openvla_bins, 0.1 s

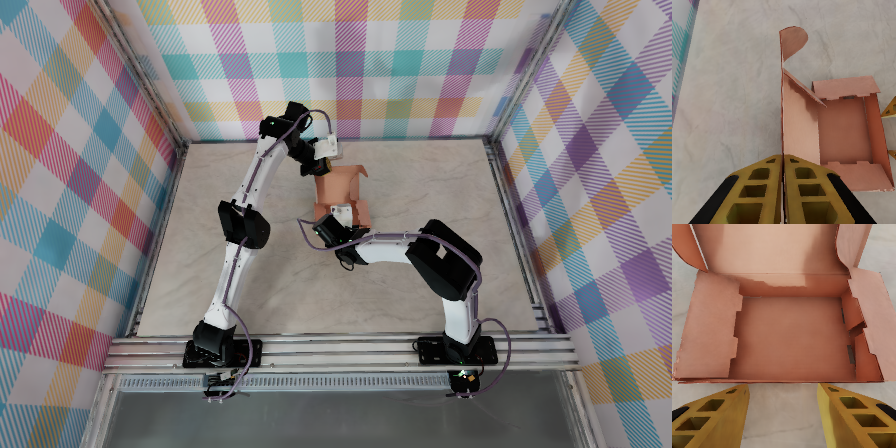R 15 24 1049, -5 -24 97, 100 -9 3, 47. L -24 -164 1024, 61 29 74, 6 91 -41, 1. Camera 963, -1 -50 -86

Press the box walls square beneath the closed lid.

128 129 128 128 128 128 127 128 128 128 128 128 128 0
